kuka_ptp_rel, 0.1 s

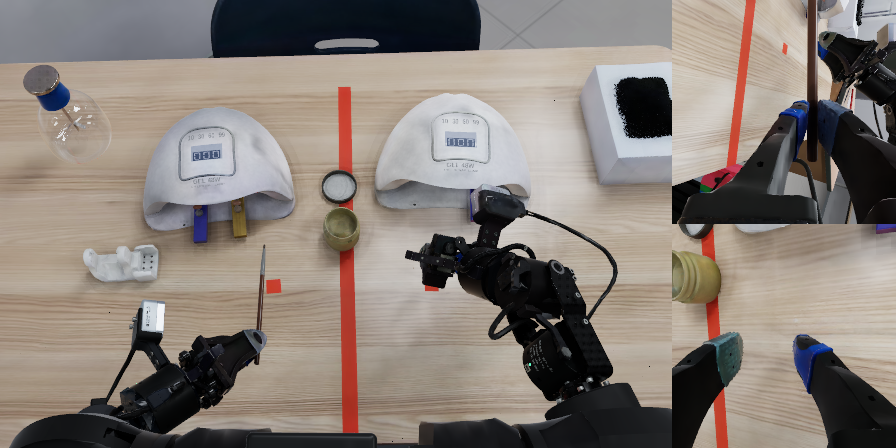R joints 1 23 -16 85 51 -9 -45, 305 -121 70, 49 36 -79, -6 -89 -45, 32. L joints 33 -7 -18 105 -80 -15 60, 185 97 143, 58 -71 -40, 13 -41 90, 6. Camera -3 -4 867, 41 2 -91, -2 -100 -3

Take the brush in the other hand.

R: PTP_REL {A1 -1.06, A2 -0.12, A3 1.23, A4 1.07, A5 3.34, A6 1.09, A7 -1.77}
L: GRIP(0.0)
